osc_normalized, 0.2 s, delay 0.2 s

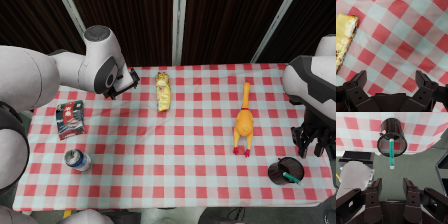R 283 -406 236, -64 -10 -76, 15 -99 0, 38. L 521 205 109, 0 -3 -100, -58 81 -2, 85. Camera 108 -2 899, 39 3 -92, 5 -100 -1

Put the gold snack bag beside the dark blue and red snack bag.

[0.000, 0.000, 0.000, 0.000, 0.000, 0.000, 0.10, 0.056, -0.121, -0.007, -0.001, -0.007, -0.096, -1.00]
